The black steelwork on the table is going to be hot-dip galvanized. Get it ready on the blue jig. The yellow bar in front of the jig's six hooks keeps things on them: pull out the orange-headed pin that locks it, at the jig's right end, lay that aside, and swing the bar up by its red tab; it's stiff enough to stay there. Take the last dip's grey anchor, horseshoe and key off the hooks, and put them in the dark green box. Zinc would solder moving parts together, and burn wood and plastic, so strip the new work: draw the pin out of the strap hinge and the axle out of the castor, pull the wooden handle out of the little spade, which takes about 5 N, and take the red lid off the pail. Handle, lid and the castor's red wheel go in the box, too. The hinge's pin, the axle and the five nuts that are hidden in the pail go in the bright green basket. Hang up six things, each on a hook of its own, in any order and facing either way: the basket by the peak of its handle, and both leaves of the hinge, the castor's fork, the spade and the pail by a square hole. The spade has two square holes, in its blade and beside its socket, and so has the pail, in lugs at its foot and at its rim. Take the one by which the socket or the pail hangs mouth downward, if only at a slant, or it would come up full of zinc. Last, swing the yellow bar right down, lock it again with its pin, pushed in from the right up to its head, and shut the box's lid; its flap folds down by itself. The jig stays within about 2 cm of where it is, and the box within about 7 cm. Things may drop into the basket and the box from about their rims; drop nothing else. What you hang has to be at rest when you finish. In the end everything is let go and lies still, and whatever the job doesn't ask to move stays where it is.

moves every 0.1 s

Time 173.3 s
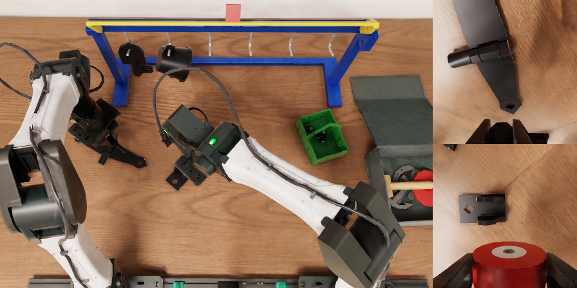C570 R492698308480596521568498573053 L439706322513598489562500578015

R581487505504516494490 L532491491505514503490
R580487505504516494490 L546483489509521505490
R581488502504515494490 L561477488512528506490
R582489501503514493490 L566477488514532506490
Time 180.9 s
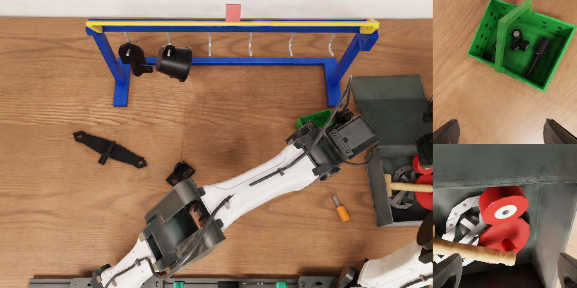C570 R626696308524597499597476507070 L551695316514588546570525433061

R445477506502473501494 L419505494479456492500
R428492503499466503500 L422500491480455490500
R421501498496463504500 L424498489480454488500
R420502497496462505500 L426499487480454487500
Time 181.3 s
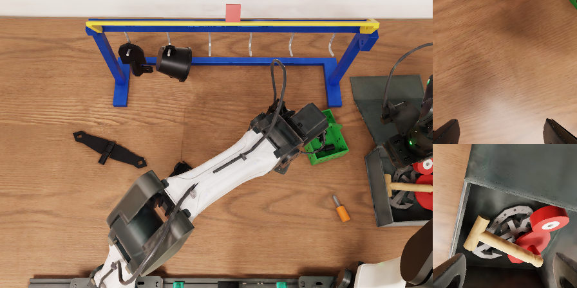C570 R604693310523597505588477541067 L524698314498595531593512466061

R421501497496463505500 L426501487480454487500
R421502497497463505500 L426502486480454487500
R421502496497463505500 L427503487481455487500
R421502495496464505500 L428503487481456486500
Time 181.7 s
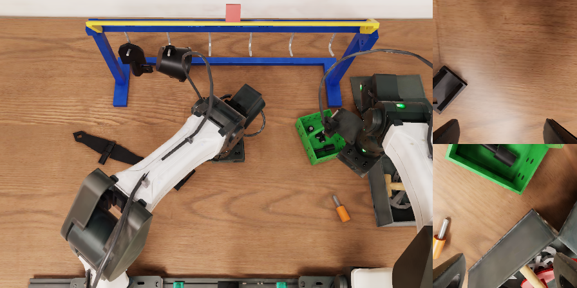C570 R578695311517598509564482575067 L498700312497599511599502511061

R421502495496464505500 L429502488482458486500
R422502494495464505500 L429502490483459486500
R422503494495464505500 L431501493484461486500
R422503497494464504500 L432501495486463486500
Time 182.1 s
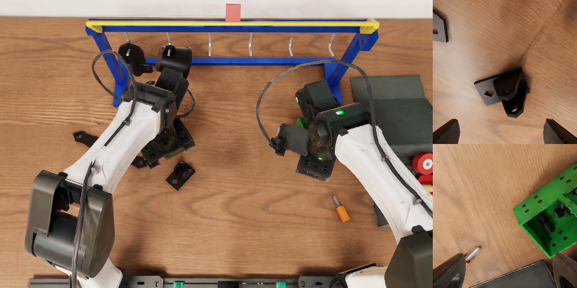C570 R553697309512599510528487595067 L471702313505600495584498554061

R420501500495464504500 L434501499488466486500
R419500501496464505500 L435501502489469486500
R420501499495464505500 L436502508490473487500
R420501498494463504500 L437503517492477488500
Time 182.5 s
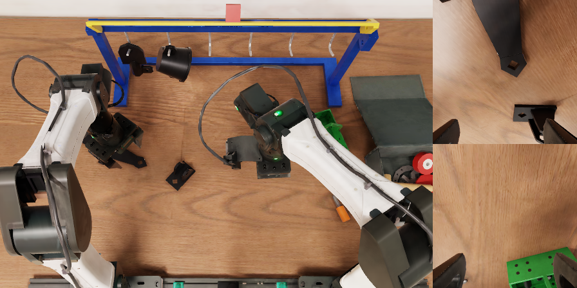C570 R527698309506599509489492599067 L447704314518597486559501581061

R419501497494463504500 L437501525495482489500
R419501497495462504500 L436500529497485491500
R419501496495462504500 L437501533499489492500
R419501496494461503500 L437502535500491493500
